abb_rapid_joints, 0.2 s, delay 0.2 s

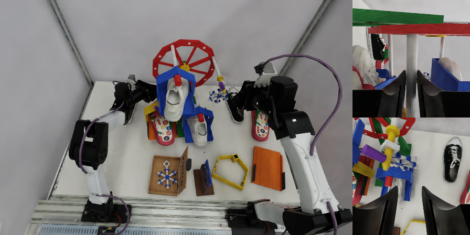R joints 10 74 91 -40 -7 5, 365 -210 372, 87 29 -40, 26 -96 -13, 36. L joints -8 113 71 39 39 -89, 511 111 241, 70 -72 -2, 3 0 100, 14. Camera -127 33 931, 57 0 -82, 3 -100 3
T_ROB_R: MoveAbsJ [10.3,74.4,90.8,-40.1,-7.0,5.4], vmax, fine, tool0;
T_ROB_R: g_MoveTo 35.7;
T_ROB_L: MoveAbsJ [-7.7,112.7,71.1,38.8,38.7,-88.9], vmax, fine, tool0;
T_ROB_L: g_MoveTo 13.9;

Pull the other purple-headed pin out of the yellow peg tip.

T_ROB_R: MoveAbsJ [27.6,65.1,73.5,-15.2,18.9,-8.5], vmax, fine, tool0;
T_ROB_R: g_MoveTo 34.6;
T_ROB_L: MoveAbsJ [-7.6,112.1,70.4,41.6,38.3,-92.0], vmax, fine, tool0;
T_ROB_L: g_MoveTo 0.0;
